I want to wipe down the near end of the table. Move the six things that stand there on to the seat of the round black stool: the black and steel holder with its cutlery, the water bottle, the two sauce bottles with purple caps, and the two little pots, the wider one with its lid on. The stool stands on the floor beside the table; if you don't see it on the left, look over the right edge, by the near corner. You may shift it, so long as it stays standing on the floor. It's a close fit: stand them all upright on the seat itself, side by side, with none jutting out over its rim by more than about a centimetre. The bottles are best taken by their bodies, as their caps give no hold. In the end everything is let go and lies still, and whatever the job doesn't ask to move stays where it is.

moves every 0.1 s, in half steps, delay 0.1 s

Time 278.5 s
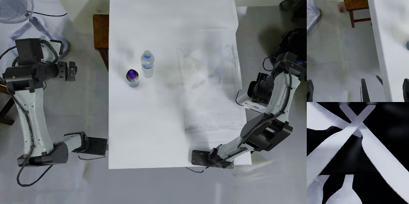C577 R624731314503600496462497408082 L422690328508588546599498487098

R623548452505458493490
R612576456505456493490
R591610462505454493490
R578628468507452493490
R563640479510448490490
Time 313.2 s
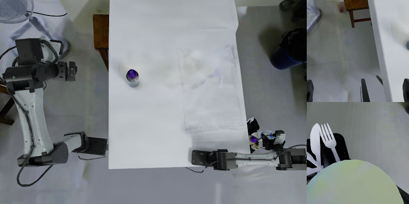C577 R689833275493563577600501508062 L422690328508588546599498487098

R496518499
R496514499
R500506498
R504502499
R506500499
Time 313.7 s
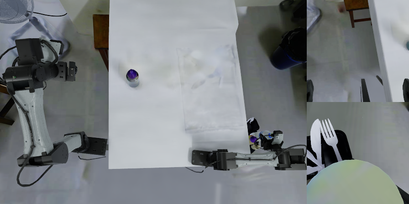C577 R688836275493563577600502508062 L422690328508588546599498487098

R504500499
hold
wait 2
R500508498
R500516498
R500516498498500500527
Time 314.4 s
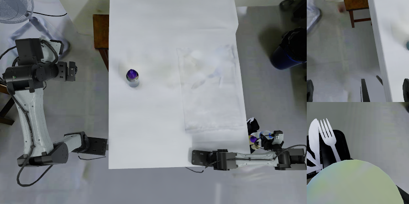C577 R688836275493563577600501508062 L422690328508588546599498487098

R498512498498500500527
R498506498498500500524
R495510497
R493512495494500501500
R495512495494500501500
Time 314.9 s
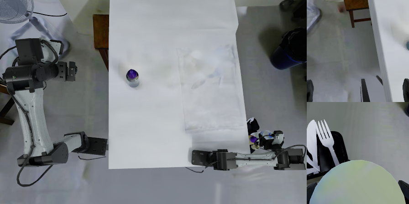C577 R689836275494562579600500508087 L422690328508588546599498487098

R493512493492500501500
R498502486492500501500
R502490477490502502500
R502480465490502502500
R503470457491500504500
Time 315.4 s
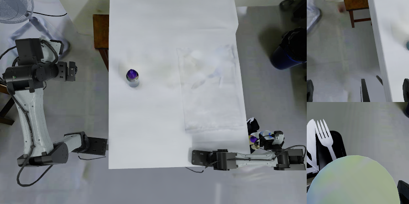C577 R689836275495561579600500507087 L422690328508588546599498487098

R506450444490500502500
R513432435489498498500
R507408436489494496500
R497396440486488499500
R472388466482480501500
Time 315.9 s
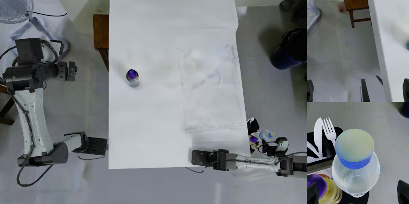C577 R690827265497561579600499505087 L422690328508588546599498487098

R455386488478474502500
R431382522472466503500
R423380544467462500500
R415380560463460498500
R412382562460460495500
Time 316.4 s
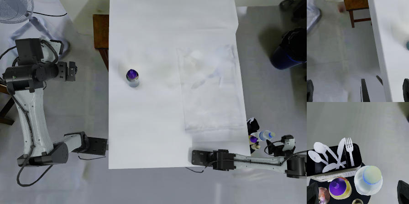C577 R682803267487566574598498519087 L422690328508588546599498487098

R410388556456466492500
R407392549454470492500
R406396543449476489505
R407400539449480487505
R396404533449486487500
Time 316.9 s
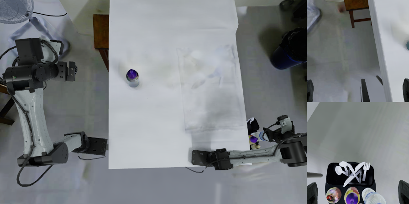C577 R665778284477579557591496542090 L422690328508588546599498487098

R389408530449490485500
R379420526451494486500
R374428522453498486500
R369440517457502489500
R364450512461504489500
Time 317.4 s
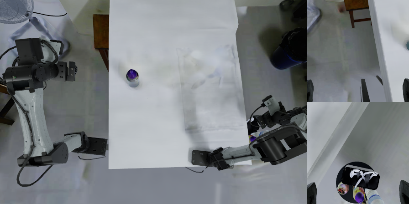C577 R642758298479590539583495555092 L422690328508588546599498487098

R359460507468506491500
R356466503474508492500
R358470501481508495500
R358474501487508496500
R360476502491508497500
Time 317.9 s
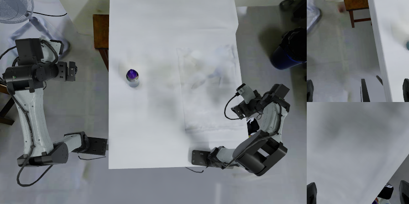C577 R610747306477593530579499562092 L422690328508588546599498487098

R360476502496508499500
R365476506502508502500
R368476511509508505500
R370472521516510507500
R369468529520508511500
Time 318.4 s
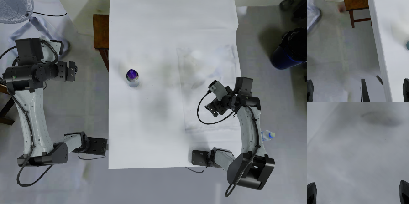C577 R576741308469591528573504569092 L422690328508588546599498487098

R367462540525510516500
R366458544529512517500
R364454548532514519500
R365448552534516520500
R366444558534520520500
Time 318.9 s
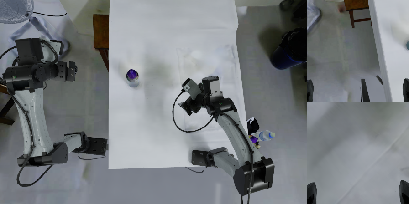C577 R543735310454582534566506575092 L422690328508588546599498487098

R365442565536522520500
R364444571534524520500
R365440577538526522500
R378448580536526522500
R391458582534526520500
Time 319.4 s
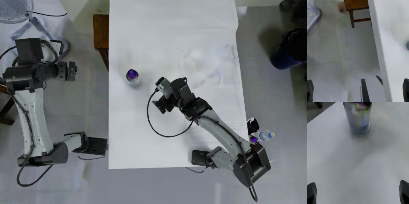C577 R516732313446574539564506577092 L422690328508588546599498487098

R415474584531526517500
R431482583529526513500
R452484575526524512500
R464482571524522510500
R476476561522518508500
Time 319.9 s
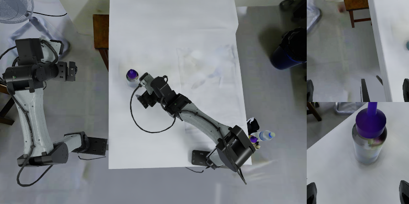C577 R498735321443569545566505575092 L422690328508588546599498487098

R483472552522518508500
R491468542519516507500
R496468537519516507500
R498470535519516505500
R498470535519516505500
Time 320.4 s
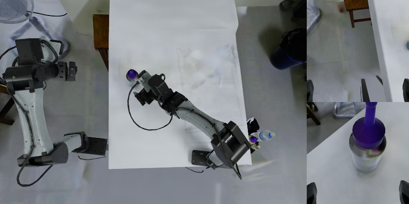C577 R495736324442567547567505574092 L422690328508588546599498487098

R500472533517516503500
R500472533517514503500
R500474533517514503500
R499474531517514503500
R499474531517514503500
R499474531517514503500
R499474531517514503500
R499474531517514503500
R501476528515514503500
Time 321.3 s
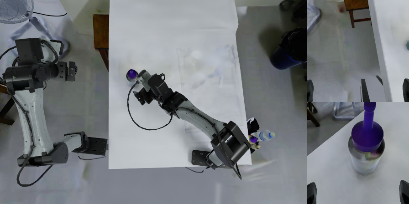C577 R495735325443565549568504573092 L422690328508588546599498487098

R502480524513512502500
R503488518508510501500
R504492511506508499500
R504494509504506499500
R504496509504506499500
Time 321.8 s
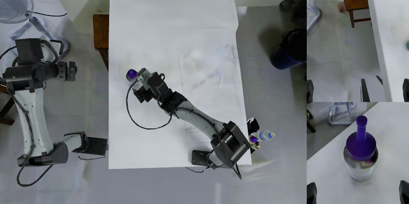C577 R494733328443562554570502571092 L422690328508588546599498487098

R504496509
R504496509
R503496508
R503496508
R503496508
R503496506
R503498506
